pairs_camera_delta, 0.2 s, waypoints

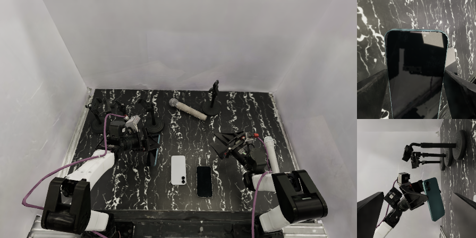R 166 89 881, -59 -66 46, -3 59 81, 90. L -122 122 913, 68 -11 73, 70 -20 -68, 71. Camera 943, 2 -57 -82

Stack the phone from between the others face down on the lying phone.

R: position x=-45 y=-7 z=-4 rotation rx=+1.3 ry=-6.5 rz=-9.4 | L: position x=+30 y=-35 z=-31 rotation rx=+1.4 ry=+10.8 rz=-12.8 grip=-41
